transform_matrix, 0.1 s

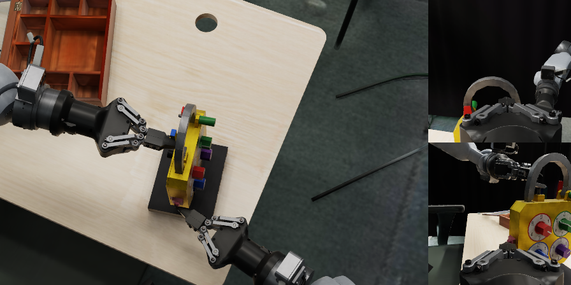R 323 191 108, 22 96 -15, 97 -22 3, 0. L 385 214 223, 17 -97 -19, -98 -18 3, 0. Camera 108 33 1015, 35 15 -92, 40 -92 0
right matrix: 0.004 0.975 0.224 0.323 0.151 -0.222 0.963 0.191 0.989 0.030 -0.148 0.108; gripper: 0.000
left matrix: 0.059 -0.983 0.173 0.385 -0.180 -0.181 -0.967 0.214 0.982 0.026 -0.188 0.223; gripper: 0.000

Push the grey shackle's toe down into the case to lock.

right matrix: 0.002 0.973 0.229 0.327 0.152 -0.226 0.962 0.190 0.988 0.032 -0.148 0.108
left matrix: 0.058 -0.983 0.173 0.385 -0.179 -0.180 -0.967 0.214 0.982 0.025 -0.186 0.223
